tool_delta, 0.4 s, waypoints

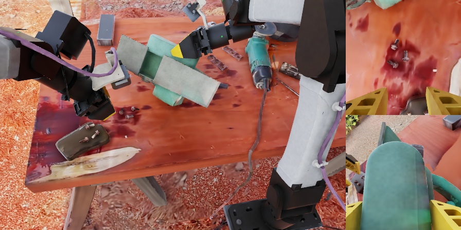R 50 417 526, -90 43 -2, 21 48 85, 63. L -114 468 368, 47 84 26, 42 4 -91, 36. Camera 557, 7 80 59, 100 -9 0

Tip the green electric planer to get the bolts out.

R489523481514507515460 L510502555492461507499
